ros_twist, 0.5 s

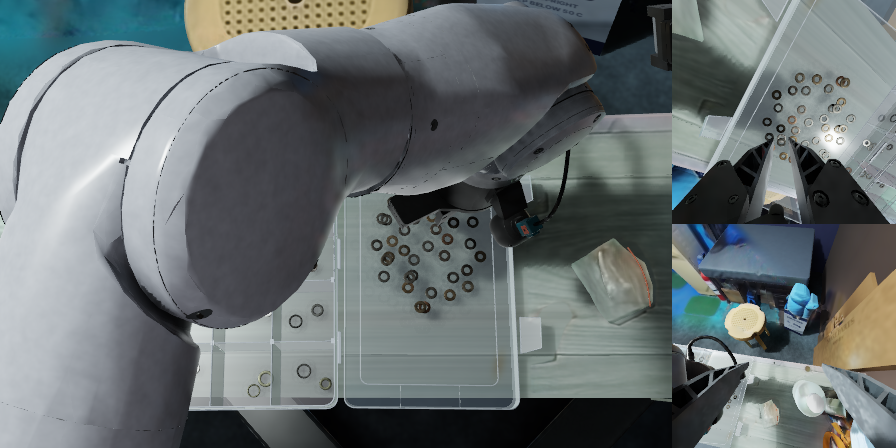R 457 -193 276, 54 9 -84, 15 -99 0, 82. L 405 -10 28, -1 15 -99, -53 84 13, 17. Camera 149 5 843, 28 10 -96, 3 -99 -10

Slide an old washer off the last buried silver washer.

right_twist: {linear: {x: 0.000, y: 0.000, z: 0.000}, angular: {x: 0.00, y: 0.00, z: 0.00}}
right_gripper: {position: 0.082}
left_twist: {linear: {x: 0.005, y: -0.010, z: 0.009}, angular: {x: 0.00, y: 0.00, z: 0.00}}
left_gripper: {position: 0.000}
